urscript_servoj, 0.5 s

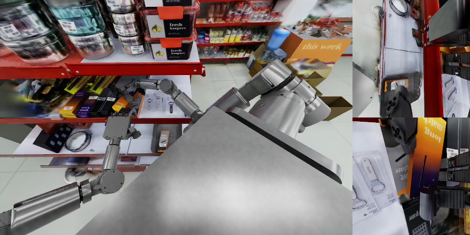R joints -68 113 -88 85 -151 36 -57, 612 -180 389, 3 15 -99, -100 3 -2, 61, tips -58 -60 140, -79 -134 144, -53 -149 141, -6 -90 65. L joints -139 -104 -145 -63 -123 -67 54, 454 -99 336, 5 -27 -96, 95 -29 13, 108, tips -61 57 144, -86 178 129, -65 205 125, -11 105 32. Torso joints 95. Base. Head -45 55. Camera 43 -43 877, 42 -40 -81, -70 -71 -2
servoj([-1.1819, 1.9804, -1.5378, 1.4775, -2.6331, 0.6339, -0.9941]) # right
rq_move(129) # right
set_thumb([-0.058, -0.060, 0.140]) # right
set_index([-0.079, -0.134, 0.144]) # right
set_middle([-0.053, -0.149, 0.141]) # right
set_ring([-0.006, -0.090, 0.065]) # right
servoj([-2.4283, -1.8109, -2.5340, -1.1070, -2.1517, -1.1683, 0.9497]) # left
rq_move(41) # left
set_thumb([-0.061, 0.057, 0.144]) # left
set_index([-0.086, 0.178, 0.129]) # left
set_middle([-0.065, 0.205, 0.125]) # left
set_ring([-0.011, 0.105, 0.032]) # left
set_torso([0.095])
set_base([0.000, 0.000, 0.0000])
set_head([-0.7843, 0.9584])

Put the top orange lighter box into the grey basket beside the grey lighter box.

servoj([-1.1619, 1.9621, -1.5249, 1.5017, -2.6131, 0.6648, -0.9805]) # right
rq_move(174) # right
set_thumb([-0.059, -0.060, 0.141]) # right
set_ring([-0.006, -0.090, 0.064]) # right
servoj([-2.4320, -1.8118, -2.5351, -1.1038, -2.1558, -1.1652, 0.9547]) # left
rq_move(39) # left
set_index([-0.087, 0.179, 0.129]) # left
set_base([0.000, 0.000, 0.0004])
set_head([-0.7822, 0.9584])
